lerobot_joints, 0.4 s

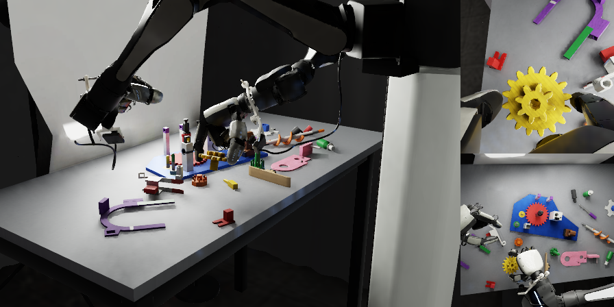R joints -22 -108 53 92 72 -117, 289 188 99, -16 59 -79, 99 8 -15, 74, tips -9 -121 81, -8 -21 89, -23 -74 14, -41 -74 7, -58 -73 -5. L joints 68 -53 92 9 -80 -32, 429 248 241, -28 -95 -10, 93 -30 21, 30, tips 13 -99 78, 13 -44 78, 18 -72 14, 35 -73 4, 53 -71 -3. Camera -527 1046 492, 64 -71 -31, -74 -67 0
{"right_j1.pos": -21.8, "right_j2.pos": -107.6, "right_j3.pos": 52.7, "right_j4.pos": 91.6, "right_j5.pos": 72.1, "right_j6.pos": -117.1, "right_grip.pos": 76, "right_thumb_x.pos": -9.0, "right_thumb_y.pos": -120.8, "right_thumb_z.pos": 80.8, "right_index_x.pos": -7.9, "right_index_y.pos": -21.1, "right_index_z.pos": 88.7, "right_middle_x.pos": -23.1, "right_middle_y.pos": -74.3, "right_middle_z.pos": 14.5, "right_ring_x.pos": -40.8, "right_ring_y.pos": -74.2, "right_ring_z.pos": 7.4, "right_little_x.pos": -58.0, "right_little_y.pos": -72.7, "right_little_z.pos": -4.9, "left_j1.pos": 68.4, "left_j2.pos": -53.1, "left_j3.pos": 91.6, "left_j4.pos": 9.4, "left_j5.pos": -79.8, "left_j6.pos": -32.0, "left_grip.pos": 32, "left_thumb_x.pos": 12.8, "left_thumb_y.pos": -99.0, "left_thumb_z.pos": 78.0, "left_index_x.pos": 13.1, "left_index_y.pos": -44.4, "left_index_z.pos": 77.9, "left_middle_x.pos": 18.3, "left_middle_y.pos": -72.4, "left_middle_z.pos": 14.1, "left_ring_x.pos": 35.2, "left_ring_y.pos": -72.8, "left_ring_z.pos": 4.2, "left_little_x.pos": 52.6, "left_little_y.pos": -71.4, "left_little_z.pos": -3.1}

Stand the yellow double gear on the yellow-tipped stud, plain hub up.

{"right_j1.pos": -26.4, "right_j2.pos": -93.0, "right_j3.pos": 45.5, "right_j4.pos": 82.2, "right_j5.pos": 65.7, "right_j6.pos": -95.3, "right_grip.pos": 30, "right_thumb_x.pos": -9.0, "right_thumb_y.pos": -120.9, "right_thumb_z.pos": 80.8, "right_index_x.pos": -7.9, "right_index_y.pos": -21.0, "right_index_z.pos": 88.7, "right_middle_x.pos": -23.1, "right_middle_y.pos": -74.3, "right_middle_z.pos": 14.5, "right_ring_x.pos": -40.8, "right_ring_y.pos": -74.2, "right_ring_z.pos": 7.4, "right_little_x.pos": -58.0, "right_little_y.pos": -72.7, "right_little_z.pos": -4.9, "left_j1.pos": 68.4, "left_j2.pos": -53.1, "left_j3.pos": 91.6, "left_j4.pos": 9.4, "left_j5.pos": -79.8, "left_j6.pos": -32.0, "left_grip.pos": 38, "left_thumb_x.pos": 12.9, "left_thumb_y.pos": -98.2, "left_thumb_z.pos": 77.9, "left_index_x.pos": 13.1, "left_index_y.pos": -44.4, "left_index_z.pos": 77.9, "left_middle_x.pos": 18.3, "left_middle_y.pos": -72.4, "left_middle_z.pos": 14.1, "left_ring_x.pos": 35.2, "left_ring_y.pos": -72.8, "left_ring_z.pos": 4.2, "left_little_x.pos": 52.6, "left_little_y.pos": -71.4, "left_little_z.pos": -3.1}
